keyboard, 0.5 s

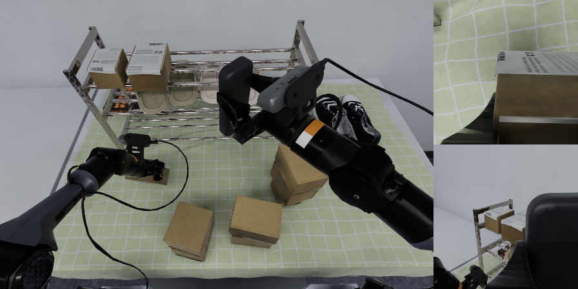R 27 265 302, -69 -1 73, 73 0 69, 62. L -239 639 357, 6 92 39, 99 0 -15, 87. Camera 749, -3 82 58, 100 3 0

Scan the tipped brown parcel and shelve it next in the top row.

R> a23 r6 w12 q1 x41 L> d25 r28 s20 i19 e5 l4 x18
